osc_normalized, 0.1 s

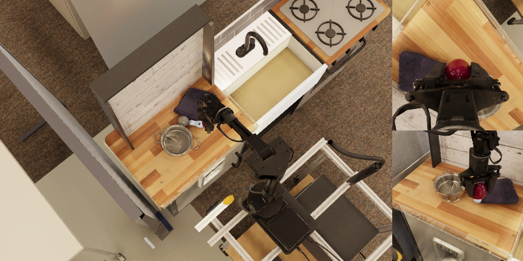R 281 -46 79, 0 0 -100, -70 71 0, 38. Camera -11 275 1371, 22 -20 -95, -67 -74 0

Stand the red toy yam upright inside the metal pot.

[0.054, 0.136, 0.002, 0.000, 0.000, 0.000, 1.00]
